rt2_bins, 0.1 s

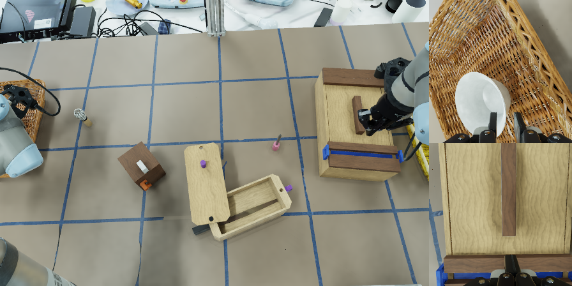R 495 -396 149, 0 0 -100, -13 -99 0, 2. L 581 644 99, 28 52 -81, -41 -70 -59, 22. Camera 174 -3 817, 41 3 -91, -3 -100 -4

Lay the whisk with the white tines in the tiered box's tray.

0 128 128 128 128 128 128 250 131 116 141 134 140 120 140
